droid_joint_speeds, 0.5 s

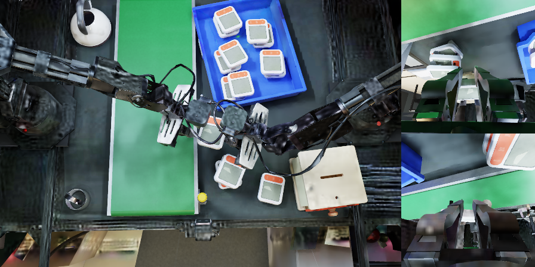R joints 26 -3 30 -45 40 76, -102 -65 145, 19 61 -77, -94 33 2, 11. L joints -6 3 25 -17 27 24, -81 13 133, -21 -56 -80, 95 -32 -2, 14. Camera -304 11 989, 24 -1 -97, -2 -100 0

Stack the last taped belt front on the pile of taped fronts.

[0.48, 0.17, -0.08, -0.13, 0.33, 0.57, 0.83, -0.25, 0.34, -0.41, 0.26, 0.08, -0.38, 0.77]
